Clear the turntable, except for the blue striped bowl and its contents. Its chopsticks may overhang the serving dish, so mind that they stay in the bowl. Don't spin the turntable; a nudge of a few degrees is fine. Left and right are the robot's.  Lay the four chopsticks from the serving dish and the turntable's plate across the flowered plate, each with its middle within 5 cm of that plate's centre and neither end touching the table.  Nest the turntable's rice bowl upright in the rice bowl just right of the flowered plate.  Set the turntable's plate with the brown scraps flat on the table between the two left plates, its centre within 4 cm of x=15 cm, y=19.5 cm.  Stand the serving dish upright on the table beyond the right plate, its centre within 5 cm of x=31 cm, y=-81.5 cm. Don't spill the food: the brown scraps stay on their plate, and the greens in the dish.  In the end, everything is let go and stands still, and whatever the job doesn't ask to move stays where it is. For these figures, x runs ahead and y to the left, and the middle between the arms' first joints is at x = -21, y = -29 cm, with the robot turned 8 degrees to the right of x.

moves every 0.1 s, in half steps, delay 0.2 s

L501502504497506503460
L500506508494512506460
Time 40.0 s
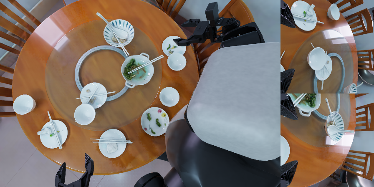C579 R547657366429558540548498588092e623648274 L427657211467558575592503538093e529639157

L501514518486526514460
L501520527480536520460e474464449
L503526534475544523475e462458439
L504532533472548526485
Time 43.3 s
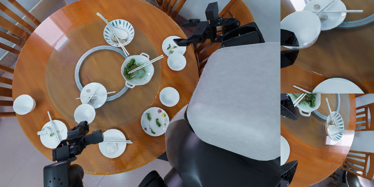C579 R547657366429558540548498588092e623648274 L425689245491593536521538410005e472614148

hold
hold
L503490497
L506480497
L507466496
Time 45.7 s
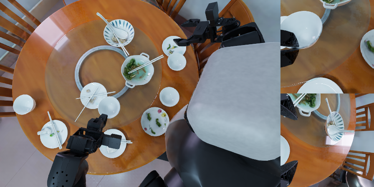C579 R547657366429558540548498588092e623648274 L458679255511593536474538411002e465608150

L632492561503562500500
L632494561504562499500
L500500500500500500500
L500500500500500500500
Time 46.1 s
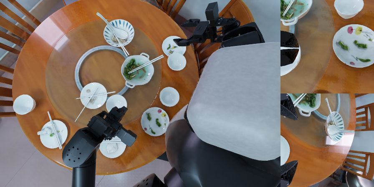C579 R547657366429558540548498588092e623648274 L484678264524593527438536431000e461618164

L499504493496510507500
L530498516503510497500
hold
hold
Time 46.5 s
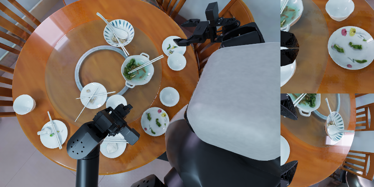C579 R547657366429558540548498588092e623648274 L488678266526593526434537434000e461622169

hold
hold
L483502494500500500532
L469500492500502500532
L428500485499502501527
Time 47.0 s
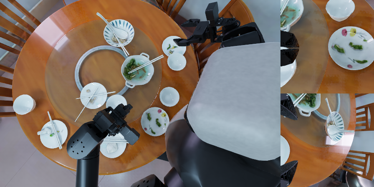C579 R547657366429558540548498588092e623648274 L487678266526593526434537435004e461621168

L397498482500502500511
L371498479
L368496476500502500500
L397496482
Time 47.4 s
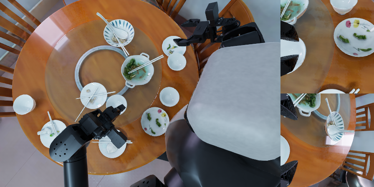C579 R547657366429558540548498588092e623648274 L473678262527593526433537436031e458617168

L424496489
L467508499
L493518507
L507514507
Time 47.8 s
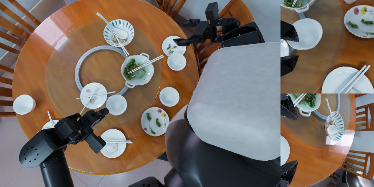C579 R547657366429558540548498588092e623648274 L455678258527593525432537437031e454614171

L503506503
L501500501
hold
hold
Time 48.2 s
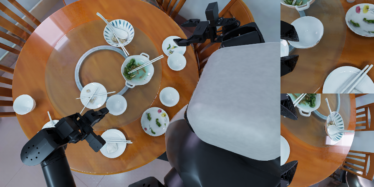C579 R547657366429558540548498588092e623648274 L454680259527593525432537436031e455616173

hold
L504510504
L507522507
L513534510
L514540511
L514536511
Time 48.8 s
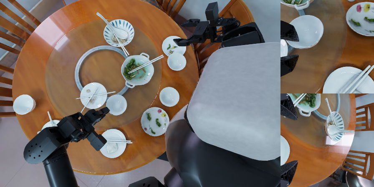C579 R547657366429558540548498588092e623648274 L455683260527593525432537437031e455618174

L513530510
L506516506500500500469
L503506503500500500469e497496500
L500500500500500500477e494492497
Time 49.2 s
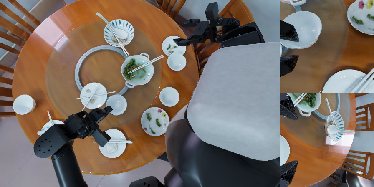C579 R547657366429558540548498588092e623648274 L457689262527593525432537437027e457622176

L497500497500502500495
hold
hold
hold
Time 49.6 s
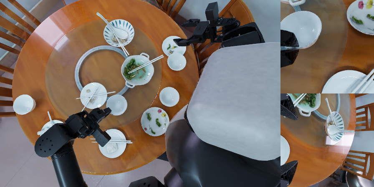C579 R547657366429558540548498588092e623648274 L458690262528593525432538437003e457621176

L507484501
L511468503
L516458504
L514458503
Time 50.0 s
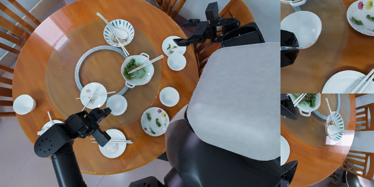C579 R547657366429558540548498588092e623648274 L459687262528593525432538437003e457620175

L510474501
L503490500
L500500497
L500498500
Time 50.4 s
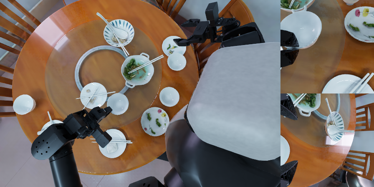C579 R547657366429558540548498588092e623648274 L460682263528593525432538437003e456618174

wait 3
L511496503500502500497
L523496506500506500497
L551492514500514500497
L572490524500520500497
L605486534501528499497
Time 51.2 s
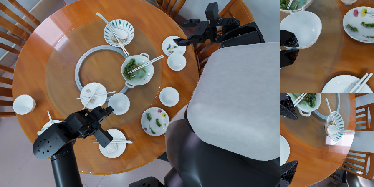C579 R547657366429558540548498588092e623648274 L463681263528593524430537439003e456619175

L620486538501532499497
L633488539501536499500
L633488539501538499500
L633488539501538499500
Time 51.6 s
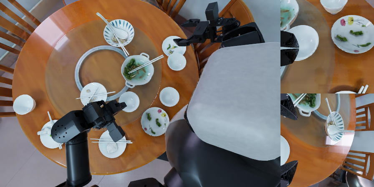C579 R547657366429558540548498588092e623648274 L483679269532593518420537453000e456623183

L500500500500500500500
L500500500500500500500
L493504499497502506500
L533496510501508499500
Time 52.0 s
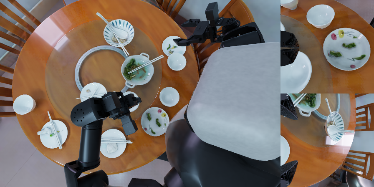C579 R547657366429558540548498588092e623648274 L497677273535593514414537465000e458628193

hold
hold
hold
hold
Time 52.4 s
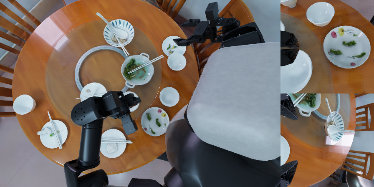C579 R547657366429558540548498588092e623648274 L499677274534593513413537466000e458628193

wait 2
L486502497500500500532
L470500493499500499532
L432500486500496497527
L402502482501496499511e470458479
L383502479500494500500e469454483
L377498479
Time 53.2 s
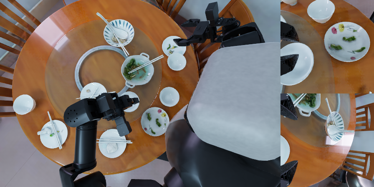C579 R547657366429558540548498588092e623648274 L491678272536592514414538467030e456625192

L407498486501496499500
L434498493
L472508497
L494516503
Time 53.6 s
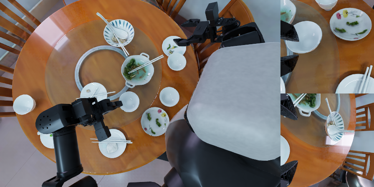C579 R547657366429558540548498588092e623648274 L470678268536592515415539465031e451619190

L507514504
L506506503e497496500
Le494490497
hold
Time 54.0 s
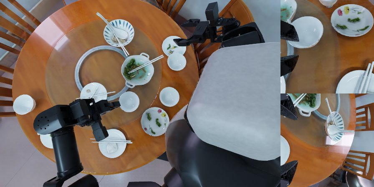C579 R547657366429558540548498588092e623648274 L470680269536592515415539465031e452619191

hold
hold
hold
L503506500
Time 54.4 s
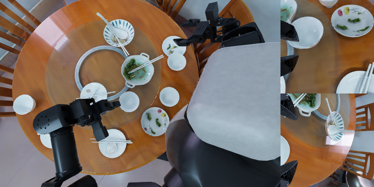C579 R547657366429558540548498588092e623648274 L469680268536592515415539465031e451619191

L506514503
L513524504
L517532506
L518534507e508512503
L518534507e506508503
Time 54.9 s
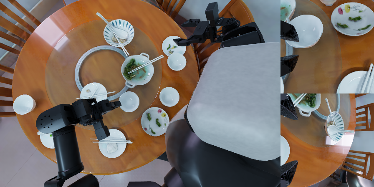C579 R547657366429558540548498588092e623648274 L470684269535593515414538465031e452620191

L513526504
L513520504
L508510503499498499469
L504504501499498499469e496496499
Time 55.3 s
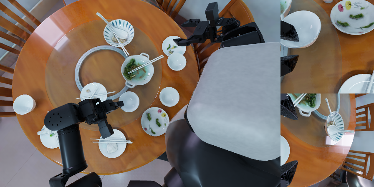C579 R547657366429558540548498588092e623648274 L473690270535592515414538465031e454622192

L503502500500500500477
L499500499500500500495
hold
hold
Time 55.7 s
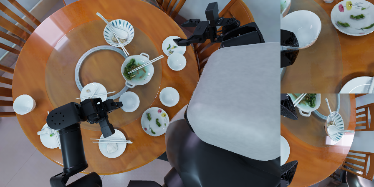C579 R547657366429558540548498588092e623648274 L474691270535592515415538464005e454622192

hold
L503492500
L506486500
L511470503
L516460504
L511466503e482470493
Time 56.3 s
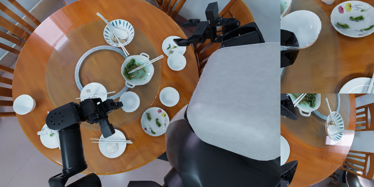C579 R547657366429558540548498588092e623648274 L474689270536592515415539463005e453621191

L508478500e484474493
L503488497
L503494500
hold
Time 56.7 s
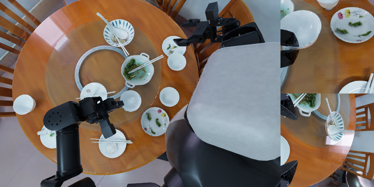C579 R547657366429558540548498588092e623648274 L476683270536592515415539464005e450617190

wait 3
L511498503500502500496
L520496506
L542490511501508499496
L559486514501512499496
